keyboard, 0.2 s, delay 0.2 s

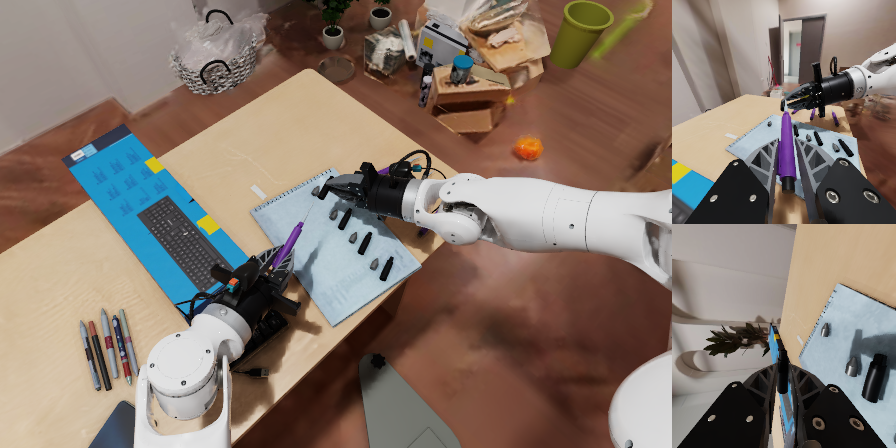R -10 655 485, -87 29 41, 28 96 -7, 13. L -83 632 336, 42 28 87, 90 0 -43, 16. Camera 763, 0 85 53, 100 0 0

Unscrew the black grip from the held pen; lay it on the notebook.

R> a1 f22 w13 k9 e1 l17 x13 L> x16
